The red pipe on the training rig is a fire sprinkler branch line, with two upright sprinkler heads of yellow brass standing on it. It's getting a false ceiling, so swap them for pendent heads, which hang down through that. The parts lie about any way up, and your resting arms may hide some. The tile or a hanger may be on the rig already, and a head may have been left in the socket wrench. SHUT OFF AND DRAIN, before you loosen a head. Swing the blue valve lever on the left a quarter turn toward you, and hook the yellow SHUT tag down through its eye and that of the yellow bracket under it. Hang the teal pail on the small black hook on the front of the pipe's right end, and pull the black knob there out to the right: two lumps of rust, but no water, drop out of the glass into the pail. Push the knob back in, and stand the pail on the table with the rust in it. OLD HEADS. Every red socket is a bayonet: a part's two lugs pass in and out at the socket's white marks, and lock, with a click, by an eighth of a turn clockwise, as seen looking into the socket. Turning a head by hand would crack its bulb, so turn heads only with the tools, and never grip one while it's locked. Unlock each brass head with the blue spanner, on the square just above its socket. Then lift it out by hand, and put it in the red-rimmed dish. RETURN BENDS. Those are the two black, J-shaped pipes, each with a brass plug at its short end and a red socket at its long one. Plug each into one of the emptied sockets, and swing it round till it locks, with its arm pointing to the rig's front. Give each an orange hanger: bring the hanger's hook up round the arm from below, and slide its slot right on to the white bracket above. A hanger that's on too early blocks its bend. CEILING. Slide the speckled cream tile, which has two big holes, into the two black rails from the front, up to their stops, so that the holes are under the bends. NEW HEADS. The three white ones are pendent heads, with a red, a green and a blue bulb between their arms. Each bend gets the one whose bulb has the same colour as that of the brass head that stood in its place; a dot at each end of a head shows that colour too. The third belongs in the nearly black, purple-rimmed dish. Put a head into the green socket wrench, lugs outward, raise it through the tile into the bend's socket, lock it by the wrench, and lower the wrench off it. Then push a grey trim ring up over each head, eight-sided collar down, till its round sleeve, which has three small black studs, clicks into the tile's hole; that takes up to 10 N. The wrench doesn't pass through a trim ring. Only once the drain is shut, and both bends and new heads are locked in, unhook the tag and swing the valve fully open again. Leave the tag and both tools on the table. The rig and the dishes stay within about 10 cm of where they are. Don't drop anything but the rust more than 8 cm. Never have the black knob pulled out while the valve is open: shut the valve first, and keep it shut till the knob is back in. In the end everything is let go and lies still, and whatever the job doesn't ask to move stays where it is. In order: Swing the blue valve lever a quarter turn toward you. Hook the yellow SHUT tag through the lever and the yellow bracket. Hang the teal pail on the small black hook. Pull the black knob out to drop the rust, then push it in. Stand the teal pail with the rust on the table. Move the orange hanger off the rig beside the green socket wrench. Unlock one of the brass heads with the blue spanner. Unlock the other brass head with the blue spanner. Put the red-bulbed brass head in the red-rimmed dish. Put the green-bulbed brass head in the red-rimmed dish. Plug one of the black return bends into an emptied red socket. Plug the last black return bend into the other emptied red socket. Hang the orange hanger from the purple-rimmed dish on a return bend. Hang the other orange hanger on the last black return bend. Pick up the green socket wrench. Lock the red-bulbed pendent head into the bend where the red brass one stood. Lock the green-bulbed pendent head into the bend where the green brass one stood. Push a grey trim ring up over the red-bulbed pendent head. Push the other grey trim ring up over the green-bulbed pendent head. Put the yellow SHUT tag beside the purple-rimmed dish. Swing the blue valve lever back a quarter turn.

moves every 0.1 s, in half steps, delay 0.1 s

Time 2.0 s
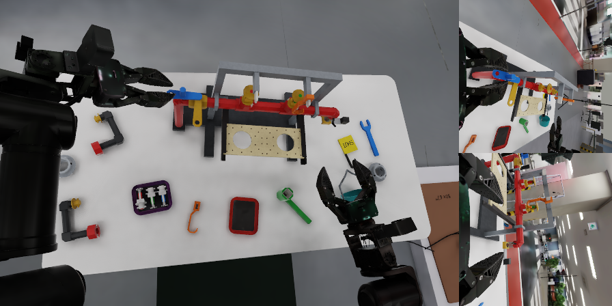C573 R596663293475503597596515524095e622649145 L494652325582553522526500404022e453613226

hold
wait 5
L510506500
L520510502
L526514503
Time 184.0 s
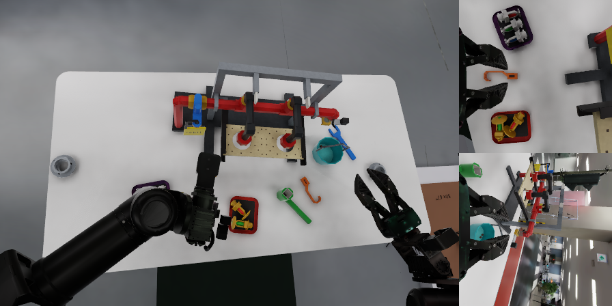C573 R616667283455512588589493546030e637642141 L511700262502599513599500484030e444620211

R510500502498504510500e512494500 Le498484510
R508500502e516492501 Le498486510
hold
hold
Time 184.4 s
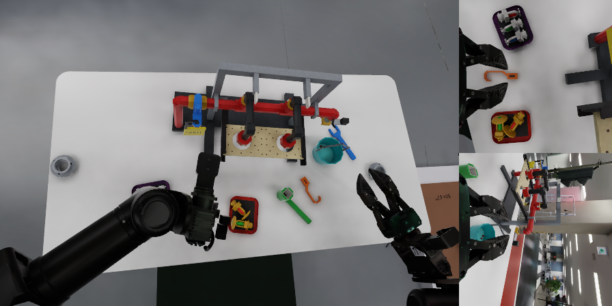C573 R618667283456511589590500544030e639641141 L511700262503599513599500484030e443618212

hold
hold
hold
hold
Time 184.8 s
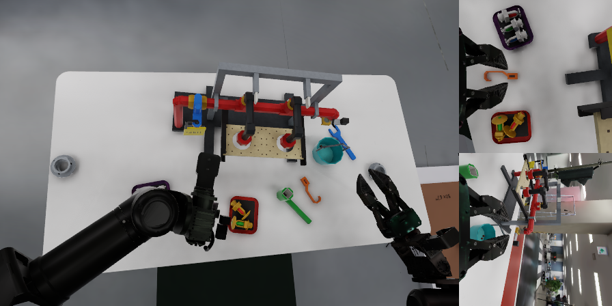C573 R618667283456511589590500544030e639641141 L511700262502599513599500484030e443618212

hold
hold
L500520502498502502500
L502542502
L502550502
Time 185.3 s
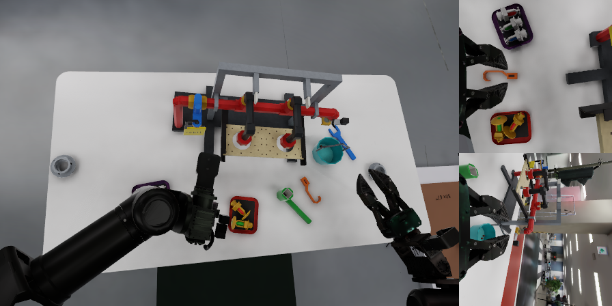C573 R618667283456511589590500544030e639641141 L511702263503599513599500483030e444619212

L500548498
L500534498
L500524498
L500516500
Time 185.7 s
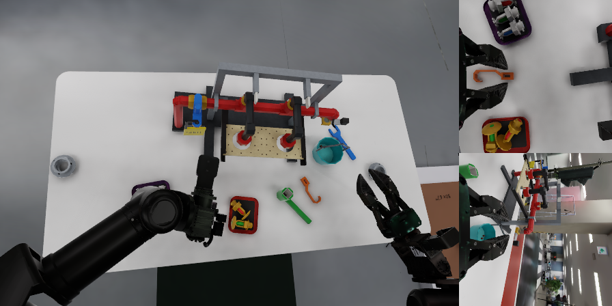C573 R618667283456511589590500544030e639641141 L511710263502599512599500483030e446621213

L498512500
L500506500500502500470
L500504500500502500470
L500502500500500502480
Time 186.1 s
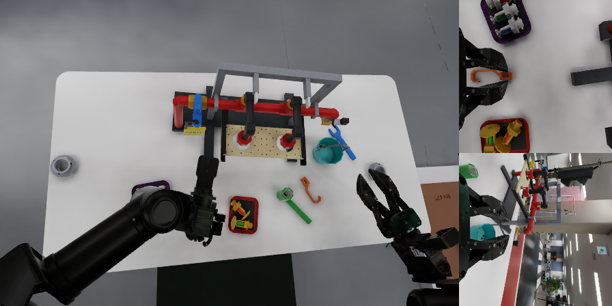C573 R618667283456511589590500544030e639641141 L511712263503599512599500483018e446622213

L500502500500500502485
L500504500500500500485
L500502500500500500485
L498486500
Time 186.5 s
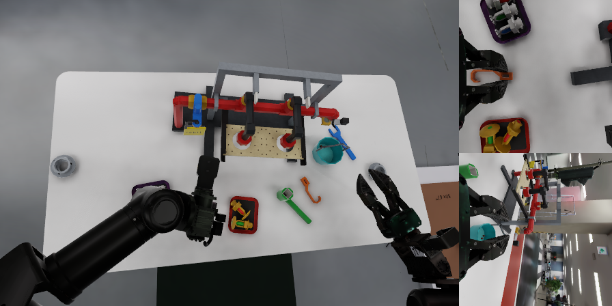C573 R618667283456511589590500544030e639641141 L512712263502599512598500483016e446622213

L498470500
L502460502
L501456504
L499472504
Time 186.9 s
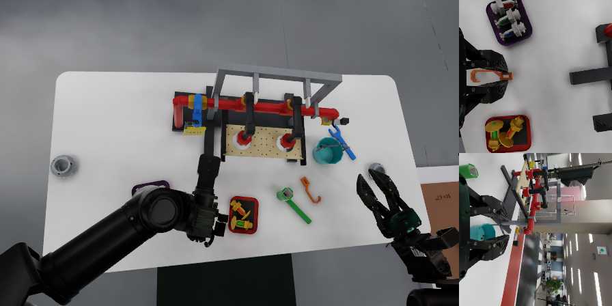C573 R618667283456511589590500544030e639641141 L511707262502599511599500483017e446621213

L499488506
L500496502
L500496502
L500496502
L500496502
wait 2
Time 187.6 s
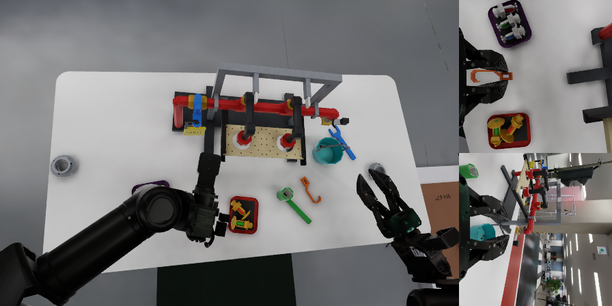C573 R618667283456511589590500544030e639641141 L511704263502599512598500483017e444619213

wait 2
L500470520512506492490
L499442538525512486490
L492422553533514486490
L496418552534516484490
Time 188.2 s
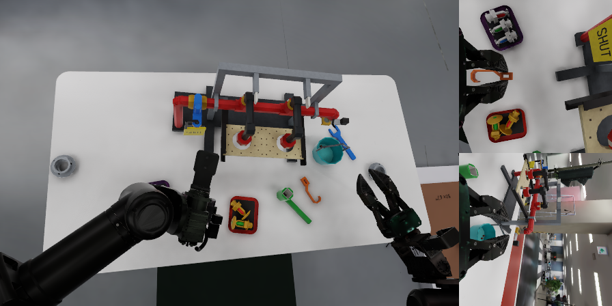C573 R618667283456511589590500544030e639641141 L511697268510597523597496477016e440616210

L495414556536516482490
L493412556536516482490
L493412556536516482490
L493414556536514482490
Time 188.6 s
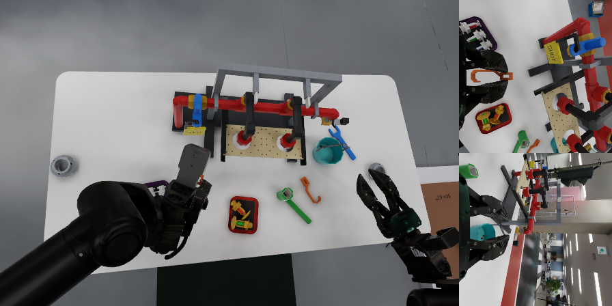C573 R618667283456511589590500544030e639641141 L511679280526585545592491463016e432608202

L496420552536510482490
L501424549538508485490
L510438541539498487490
L521448539541490488490
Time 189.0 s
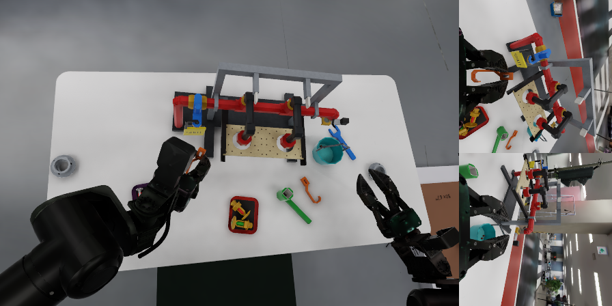C573 R618667283456511589590500544030e639641141 L511661292539565565589493454016e427602193

L535466527541484490490
L541476522540476491490
L553482518541474490490e541598510
L555482519541474488490e557612513
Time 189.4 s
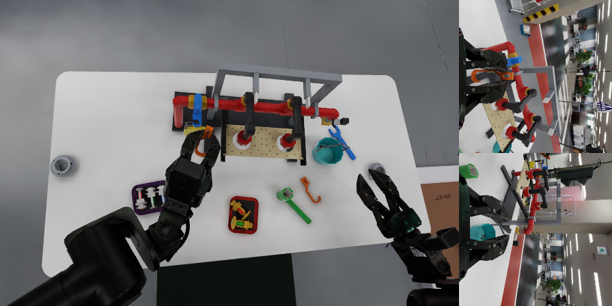C573 R618667283456511589590500544030e639641141 L515650301529536588595502468016e430610192

L549484522541474488490
L546484525541474490490
L549492522534476490490
L553494520528480491490
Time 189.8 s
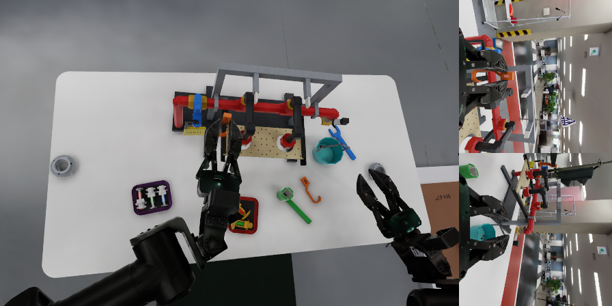C573 R618667283456511589590500544030e639641141 L524643307511503599599502489016e444631196

L548496517520486494490
L542500512513492496490
L531502508506496499490
L524504503
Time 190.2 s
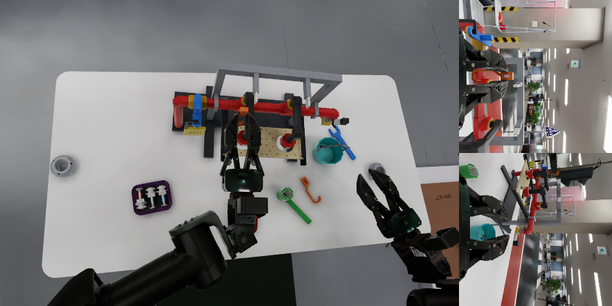C573 R618667283456511589590500544030e639641141 L533641310502489599600500498016e458642200

L512500500e513510496
L506502499e509508494
hold
hold
